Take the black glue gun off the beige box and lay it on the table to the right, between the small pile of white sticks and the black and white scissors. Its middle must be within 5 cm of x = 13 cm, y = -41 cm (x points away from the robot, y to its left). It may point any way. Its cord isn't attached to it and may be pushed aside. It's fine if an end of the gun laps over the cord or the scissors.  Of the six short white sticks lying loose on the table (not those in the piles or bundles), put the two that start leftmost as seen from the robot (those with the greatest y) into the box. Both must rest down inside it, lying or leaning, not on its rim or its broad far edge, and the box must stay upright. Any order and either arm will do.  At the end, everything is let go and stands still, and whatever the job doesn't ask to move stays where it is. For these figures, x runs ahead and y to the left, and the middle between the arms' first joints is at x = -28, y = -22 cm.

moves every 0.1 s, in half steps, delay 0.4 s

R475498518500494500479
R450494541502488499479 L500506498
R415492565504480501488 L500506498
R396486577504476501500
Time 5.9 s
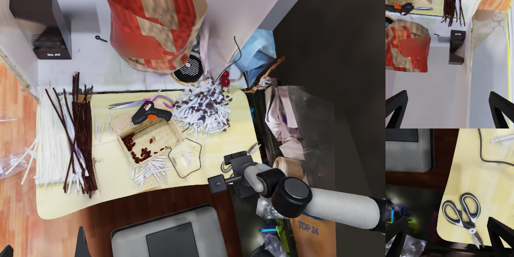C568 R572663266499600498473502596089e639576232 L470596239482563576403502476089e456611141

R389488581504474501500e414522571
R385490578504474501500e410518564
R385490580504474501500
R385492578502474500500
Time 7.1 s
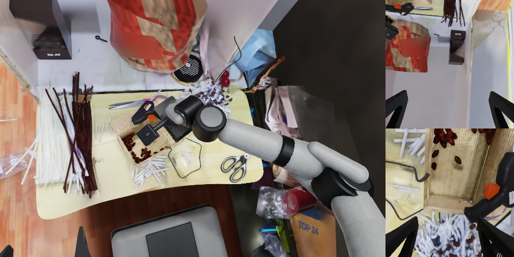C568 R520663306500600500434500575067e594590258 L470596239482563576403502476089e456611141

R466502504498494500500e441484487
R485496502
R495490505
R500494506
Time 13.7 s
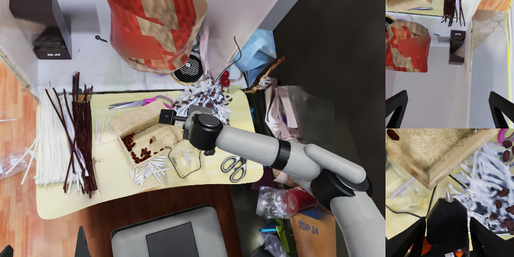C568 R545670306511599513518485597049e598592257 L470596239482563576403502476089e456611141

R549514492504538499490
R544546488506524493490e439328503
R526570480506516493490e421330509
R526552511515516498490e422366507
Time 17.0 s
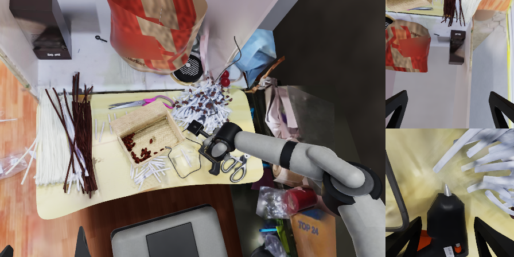C568 R566694298515598515557479579059e596585256 L470596239482563576403502476089e456611141

hold
R496500501
R496500501
hold
R498466500 L500500500500500500460
R498432500 L500500500500500500460
R498392501489500512500 L500500500500500500460
R505378505478502521500 L500500500500500500462e496514516
R512396509481504520500 L500500500500500500478e495518519
R514426510489502512500e515446481 L502494500502500500492
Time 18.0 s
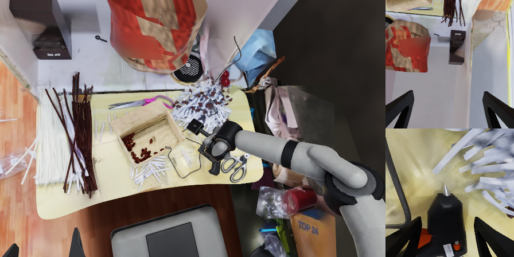C568 R565690298514598515558480579059e597582255 L470596239482563576403502476065e456611141

R507472496492498506500 L500492498
R505492495
R505502497
R505504495
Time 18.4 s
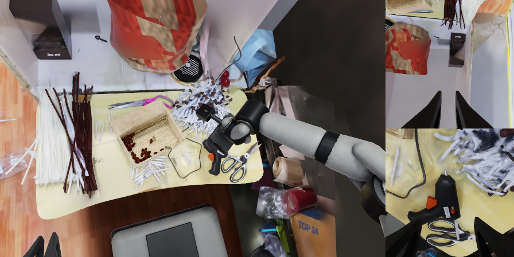C568 R564669300501600503561497579059e602568252 L470597239483564575403503476015e455613143

R505504497
R505504497
R505502497
R505502497
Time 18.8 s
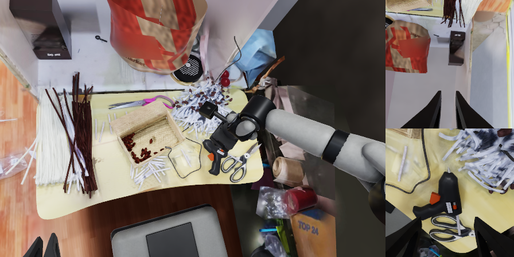C568 R564667299499600501560500580059e602565251 L470597239482563576403503475016e455613143

R505502497
R505504497
R505504497
R505504497
R505502497
R505502497 L498500501e500500502
R505502497 L491496504502498499500e499502504
R505504497 L480492507505496495500e499504506
R505504497 L468488513506494491500e498506508
R503502497 L457482516507492489500e495506511
R503502497 L448478518510492486500e494510515
R503502497 L439478520512490484500e496514516
R505502497 L433480522513488483500e496516517
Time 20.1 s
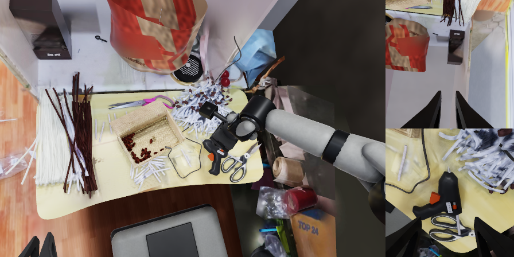C568 R564667299499600501560500580059e602565251 L468596239482562576404504474016e455614143

R505502497 L426484525513486481500e495516521
R504502499 L418490529514486477500e494518525
L414496530513486474500e495518530
L411504533513486474500e494518533
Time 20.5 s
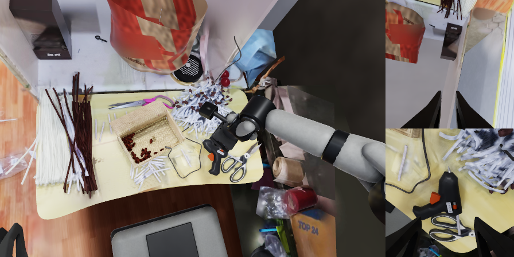C568 R564667299499600500560500580059e602565251 L458593243484560579406516469016e454616146

L414512538511486474500e493518537
L417524543509488473500e493518544
L421534550507488473500e492516548
L430544557505490472500e494514550
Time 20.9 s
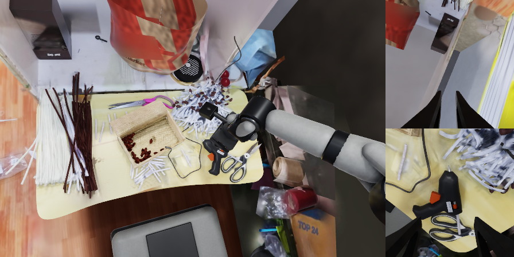C568 R564667299499600500560500580059e602565251 L442593249486557581413532462016e453619152

L443556564501494471500e495512554
L455566571499496473500e496510559
L472572580496498476500e497508561
L491578586493502478500e500506564
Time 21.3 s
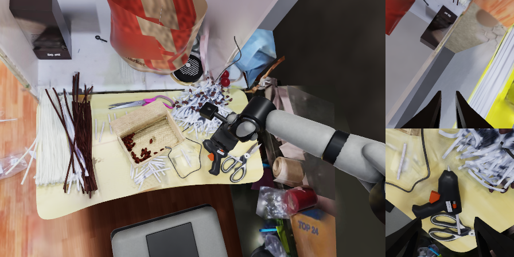C568 R565667299499600500560500580059e602565251 L426600258490556582424549457016e452623160

L511582589490504481500e502502566
L528584592489508485500e504498567
L545584592486510488500e506492567
L558584589484512492500e507488570
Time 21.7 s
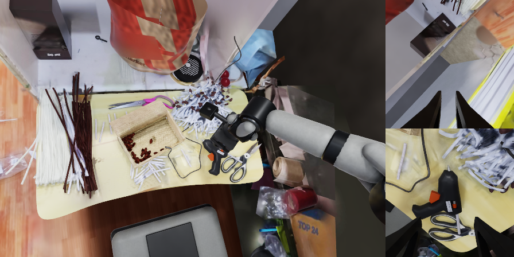C568 R565667299499600500560500580059e602565251 L419616273499561580435560453016e451625172

L572578582483516496500e510484568
L582574574484520500500e510478568
L585570565482522506500e513474565
L587566557481522510500e515472564
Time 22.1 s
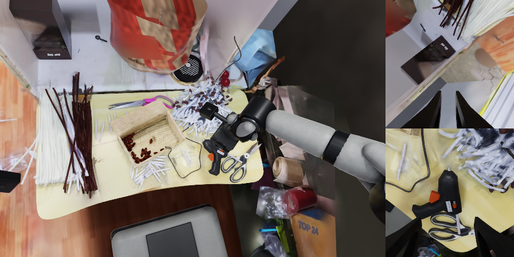C568 R565667299499600500560500580059e602565251 L426636291511569572438561451016e452624185

L585560546482524514500e518470560
L579554537483524518500e519470556
L572552526483524520500e518468552
L562548518484524521500e519466546
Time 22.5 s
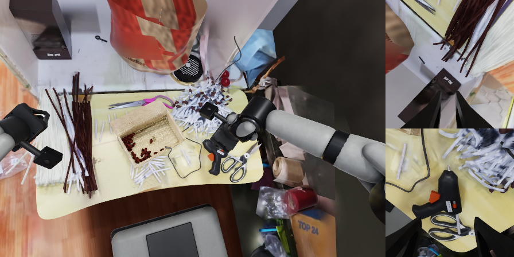C568 R565667299499600500560500580059e602565251 L444654304520579558430553452016e454620198

L551540511488522524500e518468542
L538534505487522526500e518468535
L528530503489520526500e520470534
L516524500490518524500e517470529
